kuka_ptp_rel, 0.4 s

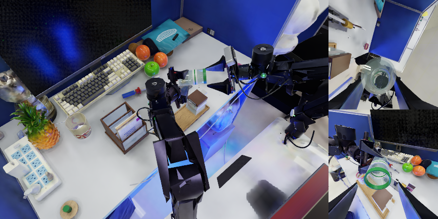R joints 23 67 35 21 -26 -5, 326 -86 215, 64 74 -21, 75 -66 -3, 81. L joints -27 101 60 29 47 -98, 377 -22 205, 27 -95 -14, 35 -4 94, 56. Camera 18 368 766, 44 -35 -83, -62 -78 0

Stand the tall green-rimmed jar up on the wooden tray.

R: PTP_REL {A1 1.66, A2 4.06, A3 1.84, A4 2.32, A5 1.62, A6 0.34}
R: GRIP(81.6)
L: PTP_REL {A1 0.01, A2 0.00, A3 0.00, A4 -0.06, A5 0.00, A6 0.00}
L: GRIP(15.2)
